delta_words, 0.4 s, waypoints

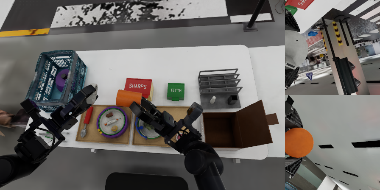R -117 553 230, -73 -48 49, -1 72 70, 56. L -256 527 267, 67 9 74, 28 -95 -13, 72. Camera 858, -15 90 41, 99 16 0

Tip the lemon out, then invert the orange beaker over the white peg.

R right 49 down 14 near 18 tipaway 1 cw 7 tipright 3 close 15 L left 13 down 13 away 13 tipnear 2 cw 3 tipleft 7 close 17
